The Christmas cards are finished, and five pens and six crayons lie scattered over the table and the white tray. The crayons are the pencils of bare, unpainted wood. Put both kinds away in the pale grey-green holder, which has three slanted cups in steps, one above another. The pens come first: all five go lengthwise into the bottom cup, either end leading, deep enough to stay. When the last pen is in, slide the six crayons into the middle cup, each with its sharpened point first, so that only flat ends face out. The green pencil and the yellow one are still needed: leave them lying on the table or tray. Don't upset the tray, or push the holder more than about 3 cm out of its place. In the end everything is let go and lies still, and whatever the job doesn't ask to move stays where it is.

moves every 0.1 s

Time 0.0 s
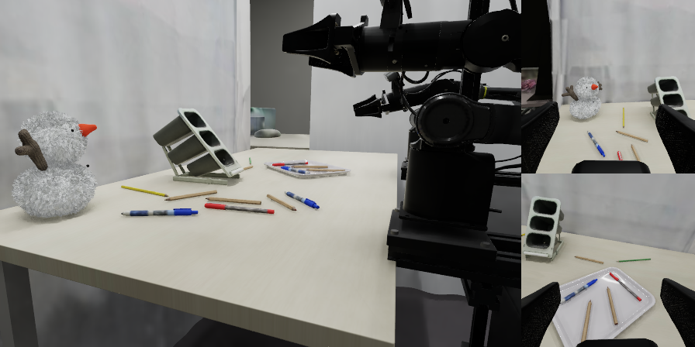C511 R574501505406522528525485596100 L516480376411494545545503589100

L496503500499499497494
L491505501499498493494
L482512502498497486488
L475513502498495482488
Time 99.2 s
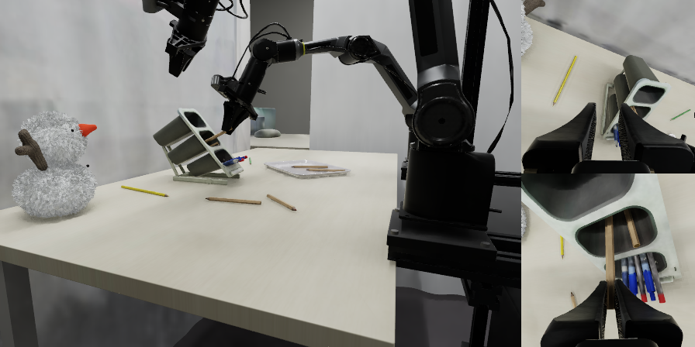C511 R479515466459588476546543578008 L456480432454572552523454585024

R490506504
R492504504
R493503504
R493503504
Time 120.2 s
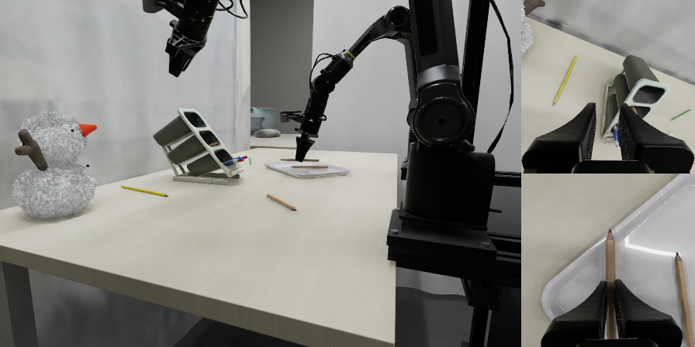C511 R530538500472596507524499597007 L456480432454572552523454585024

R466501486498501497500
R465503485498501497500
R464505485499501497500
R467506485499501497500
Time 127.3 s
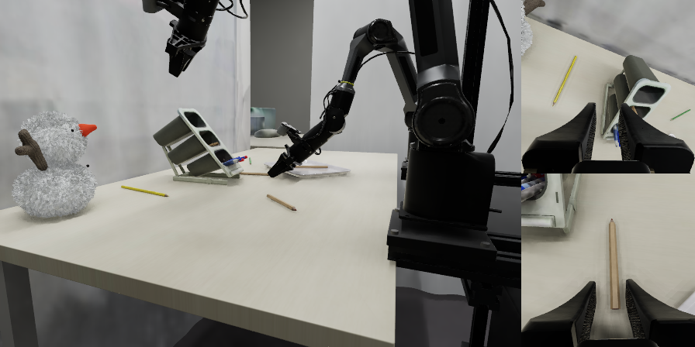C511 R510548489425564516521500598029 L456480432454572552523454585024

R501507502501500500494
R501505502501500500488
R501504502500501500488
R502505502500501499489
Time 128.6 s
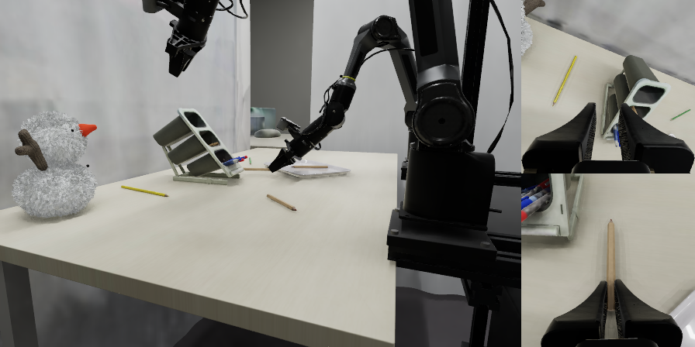C511 R510542488425565513520504598007 L456480432454572552523454585024

R494446494482497493500
R495442492481497491500
R497442488483498489500
R497443484485500487500
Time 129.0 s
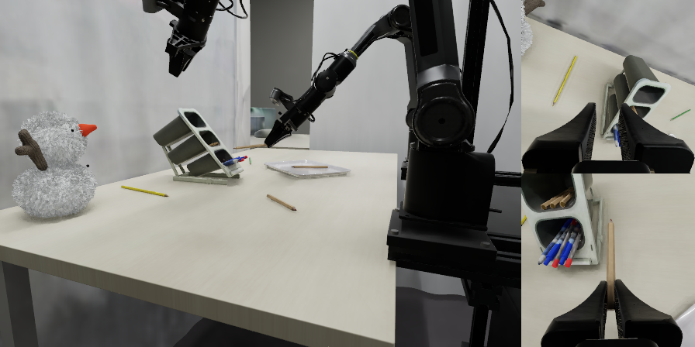C511 R507523485430571496518523596007 L456480432454572552523454585024

R494447477487503485500
R491450473490505484500
R489462469492506485500
R490475470494506486500
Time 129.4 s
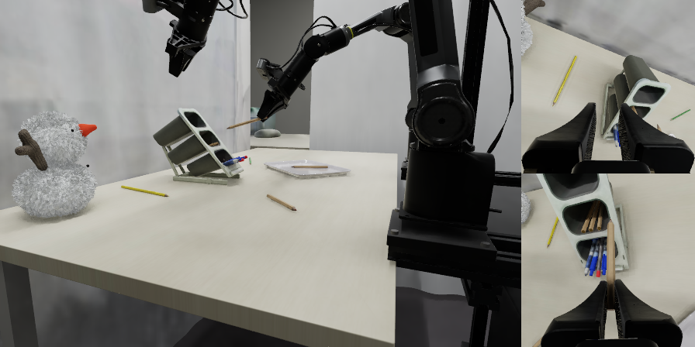C511 R502505477439579490527532591007 L456480432454572552523454585024

R492489475496505487500
R494497480497504488500
R494500484498503490500
R494502486499503491500
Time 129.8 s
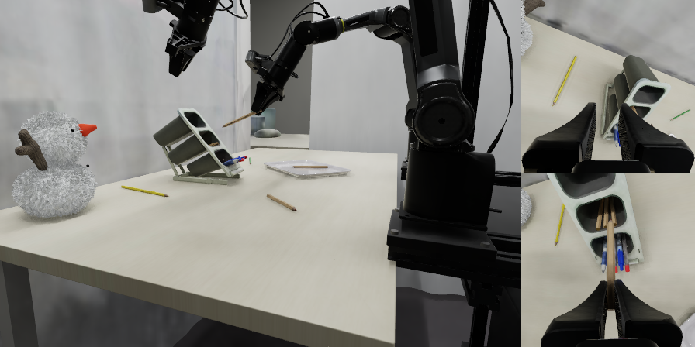C511 R498502470448585490535532588007 L456480432454572552523454585024

R494504489499502493500
R495504490500502494500
R496504492500501495500
R496503492500501495500
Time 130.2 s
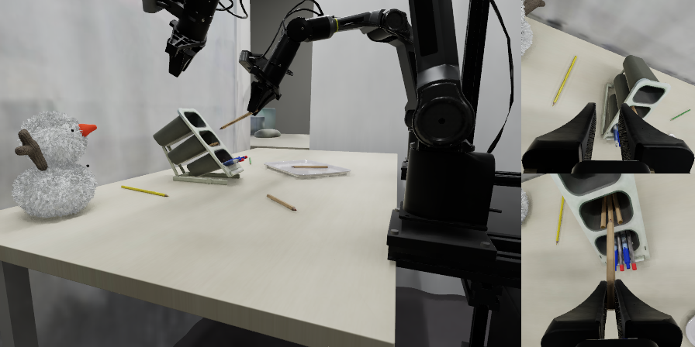C511 R496502467452587490538531587007 L456480432454572552523454585024

R496503492500501495500
R497503492500501495500
R499504495500501496500
R500504497
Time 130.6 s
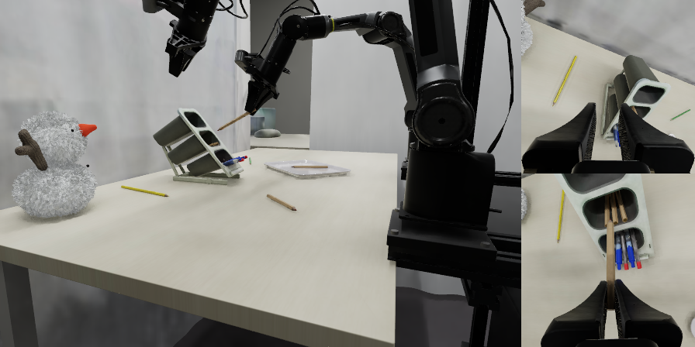C511 R495502465454588490540531586007 L456480432454572552523454585024

R500504499
R500503499
R500503499
R501503499
R501503499
R501503499
R501503499
R501503499
R501503499
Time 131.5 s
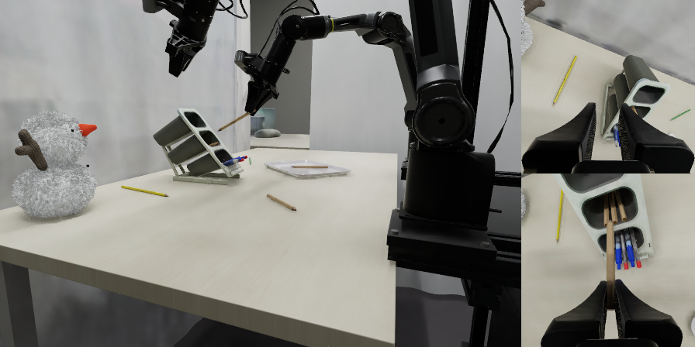C511 R495503465455589490541531586007 L456480432454572552523454585024

R500503499
hold
hold
hold
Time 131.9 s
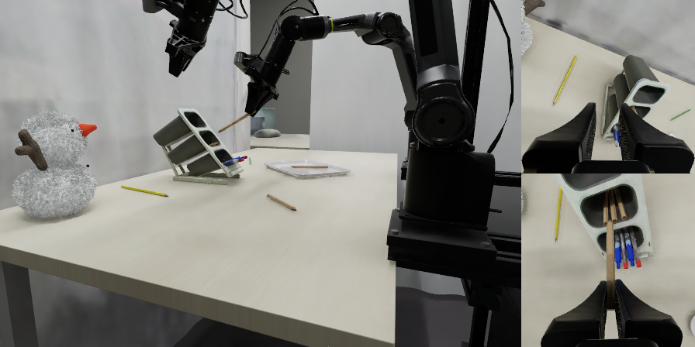C511 R495503465456589490541530586007 L456480432454572552523454585024

hold
R493506502
R486513504
R475519507
R466521509
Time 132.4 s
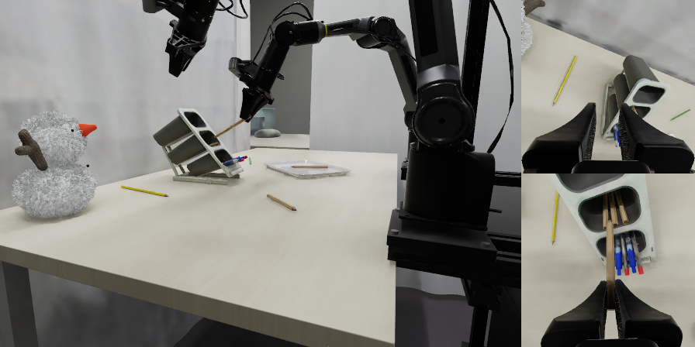C511 R490508466456590491541529587007 L456480432454572552523454585024

R472514508
R475513508
R478512507
R478511507
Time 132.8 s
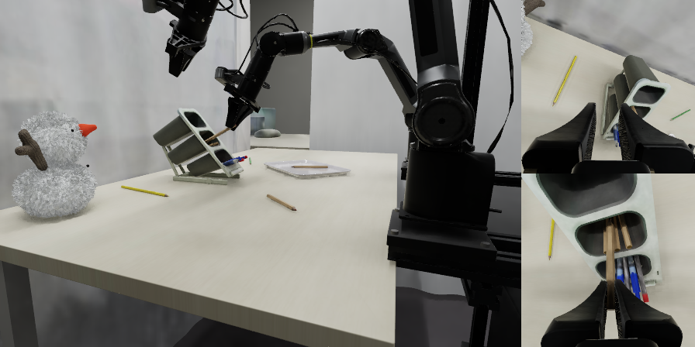C511 R481513468456589491541529587007 L456480432454572552523454585024

R482510507
R485508506
R487506504
R489504504
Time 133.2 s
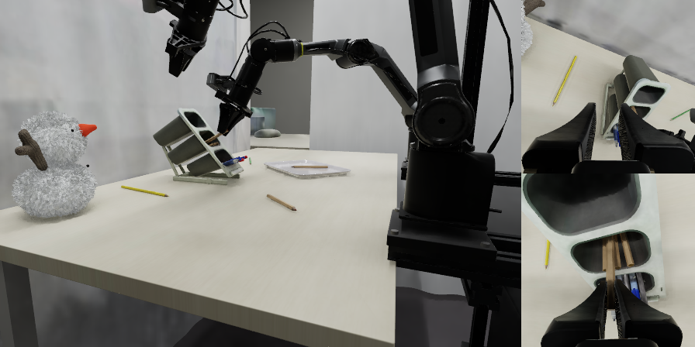C511 R476516469456589491541529587007 L456480432454572552523454585024

R491504504
R492503504
R492503504
R492503504
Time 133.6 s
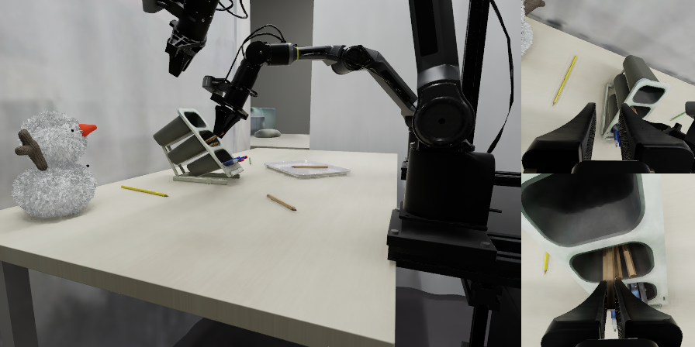C511 R473517470456589491541529587007 L456480432454572552523454585024

R494502504
R497501503499499501517
R499499502499499501517
R499499502499500501512
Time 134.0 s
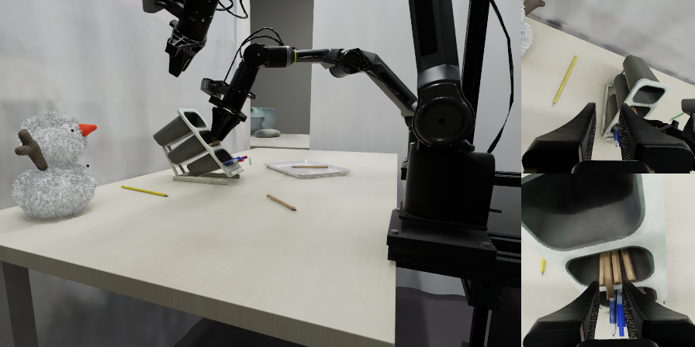C511 R473519471457590491541529587023 L456480432454572552523454585024

R498496502
R498496502
R498496502
R498496502
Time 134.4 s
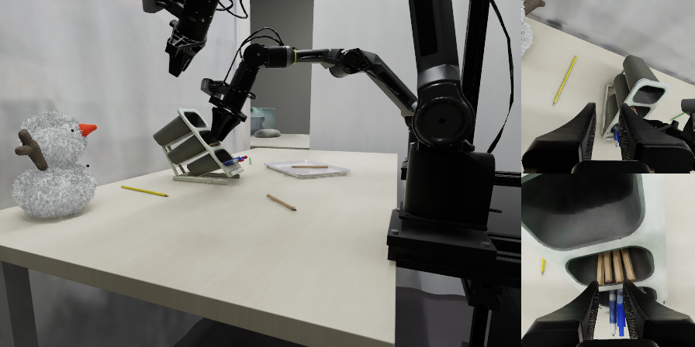C511 R473519471457590491541529587024 L456480432454572552523454585024

R498496501
R498496502
R498496502
R499495501
R499495501
R499495501
R498495501
R498495501
R499495501
R499495501
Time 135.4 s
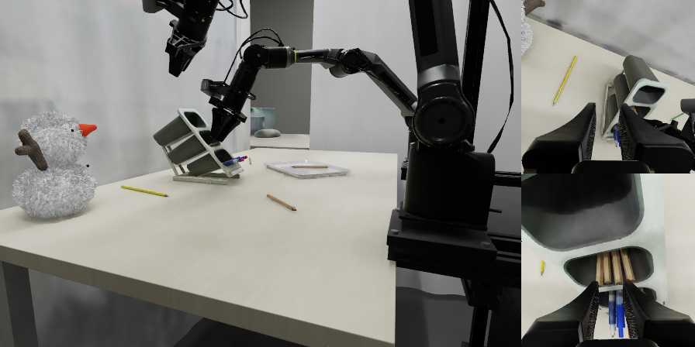C511 R473520471457590491541529587024 L456480432454572552523454585024

R498495501
R498494501
R498493501
R505489505501499502500
R513485510502498502500
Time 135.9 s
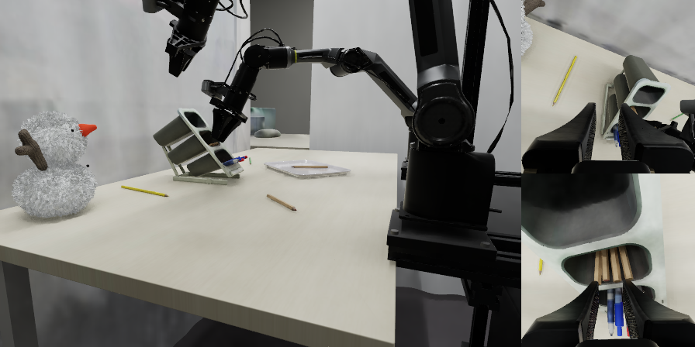C511 R474520471458590491541528587024 L456480432454572552523454585024

R521488519505497503500
R526492527508496504500
R524497529509496505500
R525501530510495505507
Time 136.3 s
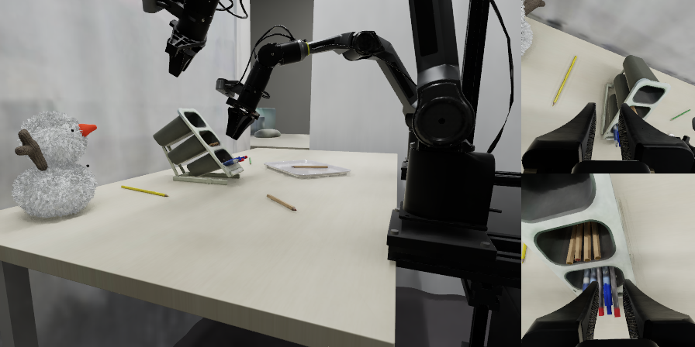C511 R484519478457590496537522590025 L456480432454572552523454585024

R526503530510495506507
R528504529509495506500
R529504529509495507500
R530503529509495508500
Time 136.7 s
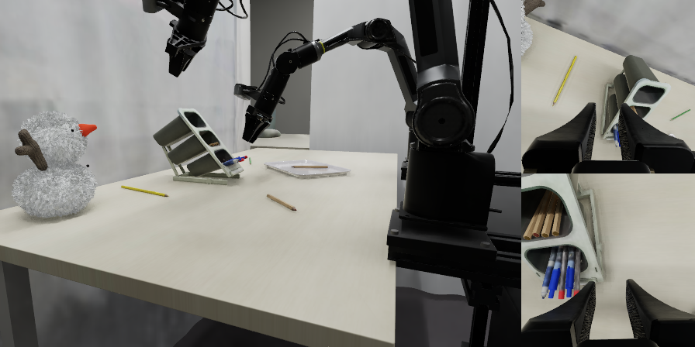C511 R495522486454589502532514594030 L456480432454572552523454585024

R528502527508495508500
R528502526508495509500
R529503526508495509500
R530503525507495509500
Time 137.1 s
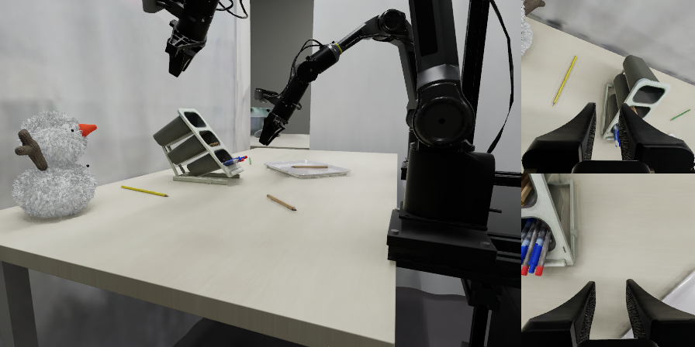C511 R506525494448585507527508596030 L456480432454572552523454585024

R531503525507495509500
R531502525506494510500
R531502524506494510500
R531502523506494510500
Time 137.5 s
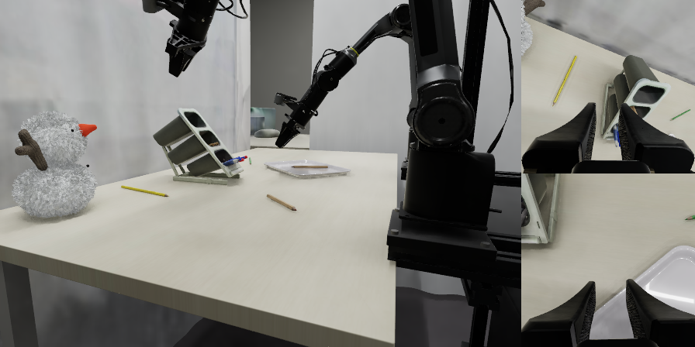C511 R518528502441581509521504598030 L456480432454572552523454585024

R532502523506494510500
R531502522506494510500
R532502522506494509500
R532502522506494509500
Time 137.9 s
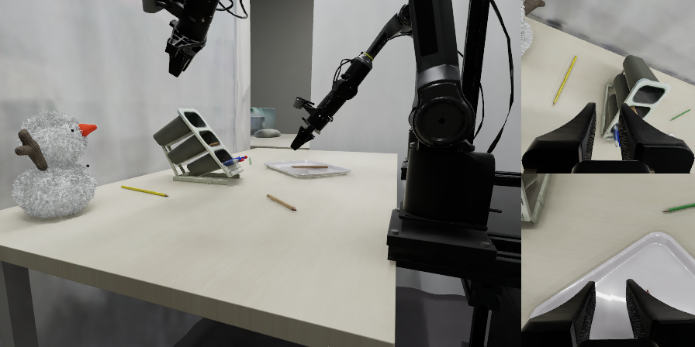C511 R530530509435575511516500599030 L456480432454572552523454585024

R531501521506495508500
R533502520506495508500
R532502518507495507500
R529501515506496507500
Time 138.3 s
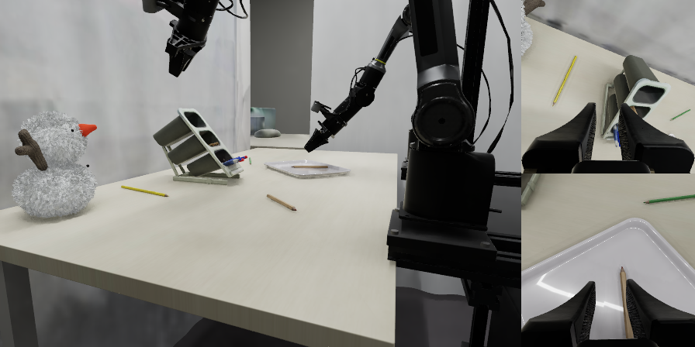C511 R541532516430570512512495599030 L456480432454572552523454585024

R523500511506496506500
R518500508505497505500
R515501506504498505500
R513501505503498504500
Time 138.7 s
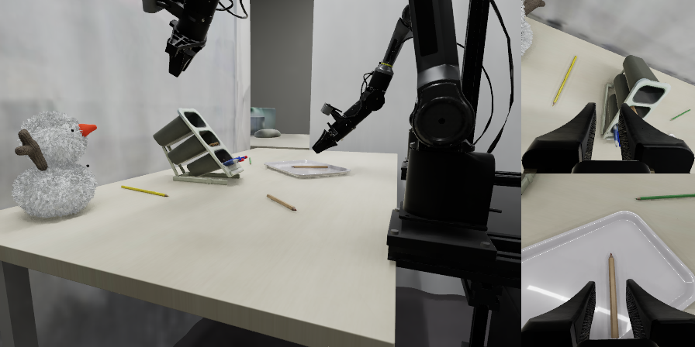C511 R548533519427567514510491599030 L456480432454572552523454585024

R510501504503499503500
R509503502502499502500
R509504501502499502500
R509504502
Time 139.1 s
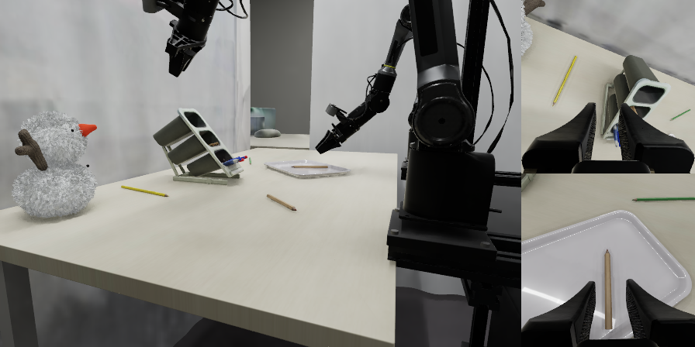C511 R550533520425564515509489599030 L456480432454572552523454585024

R509504502502499502500
R507504502
R505503500
R503502499
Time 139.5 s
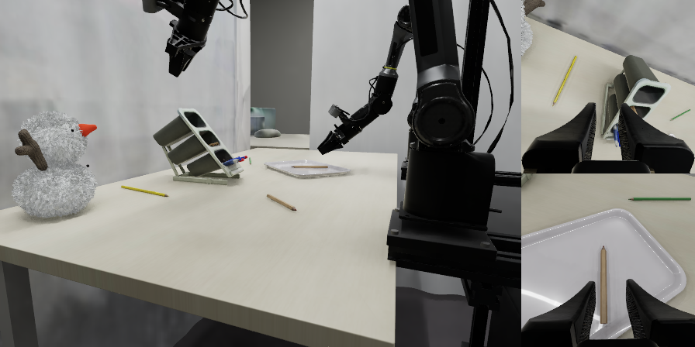C511 R552534521424563516510487599030 L456480432454572552523454585024

R502502498
R502502498
R502502498
R502502498
R502502498
R502502498
R502502498
R502502498
R501502498
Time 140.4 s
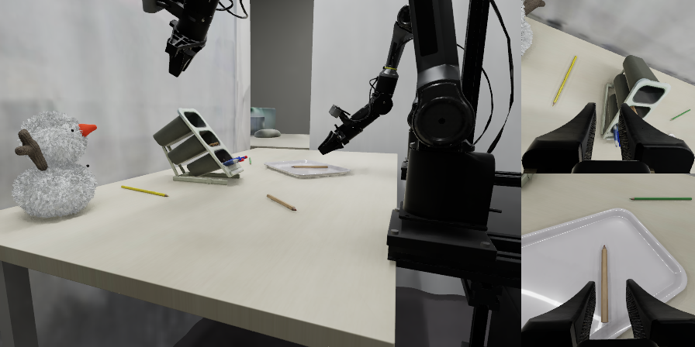C511 R552534520424563515509487599030 L456480432454572552523454585024

R501502499
hold
hold
hold
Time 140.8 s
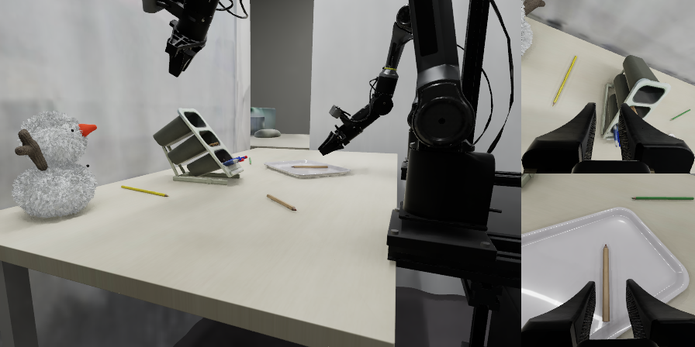C511 R552534520424563515508487599030 L456480432454572552523454585024

hold
R500509500
R499518500
R499524501
R498525502
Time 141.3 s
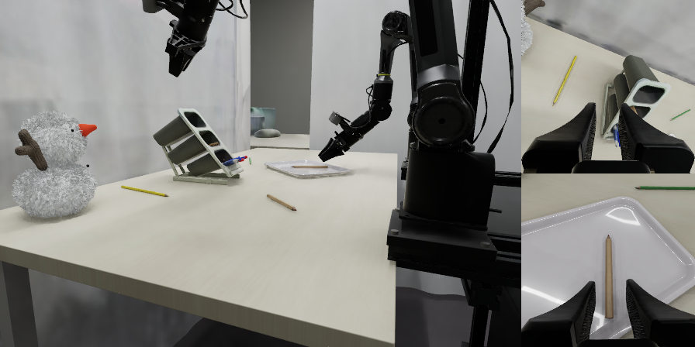C511 R553541520424564514508488599030 L456480432454572552523454585024

R498521502
R499517502
R499512501
R499509501
